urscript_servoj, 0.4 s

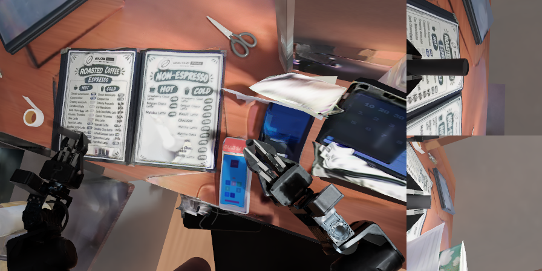R joints 28 -17 30 -109 -17 -16 7, 329 0 166, 81 59 5, 57 -76 -30, 17. L joints 24 29 20 -94 23 7 -34, 421 435 99, 89 -29 -35, -31 -95 0, 18. Camera 291 -59 871, 11 22 -97, -12 -97 -23
servoj([0.4836, -0.2969, 0.5186, -1.9053, -0.3049, -0.2821, 0.1177]) # right
rq_move(214) # right
servoj([0.4148, 0.5101, 0.3496, -1.6481, 0.4065, 0.1180, -0.5860]) # left
rq_move(212) # left

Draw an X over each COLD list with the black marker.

rq_move(254) # right
servoj([0.4137, 0.4995, 0.3344, -1.6712, 0.3976, 0.1271, -0.5597]) # left
rq_move(255) # left
